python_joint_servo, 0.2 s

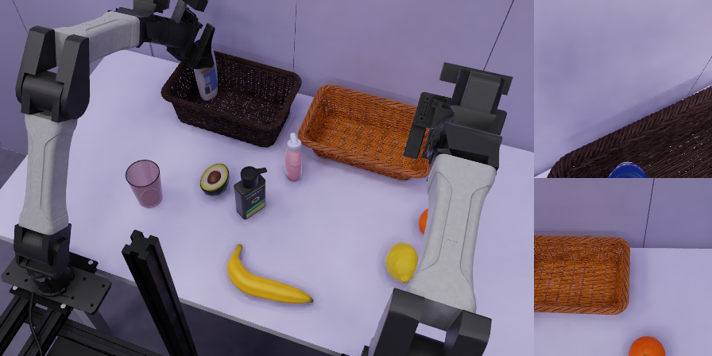R joints 0 72 72 -41 -1 -1, 341 -297 286, 76 2 -65, 3 -100 0, 74. L joints 1 127 101 -15 23 18, 575 260 131, 69 -38 -61, -47 -88 2, 63. Camera -271 -223 982, 55 21 -81, 35 -94 -1
right.servo_j([0.005, 1.261, 1.265, -0.711, -0.016, -0.012])
right.gripper.move(0.074)
left.servo_j([0.021, 2.218, 1.761, -0.269, 0.409, 0.317])
left.gripper.move(0.063)

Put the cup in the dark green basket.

left.servo_j([0.052, 2.018, 1.623, -0.302, 0.427, 0.332])
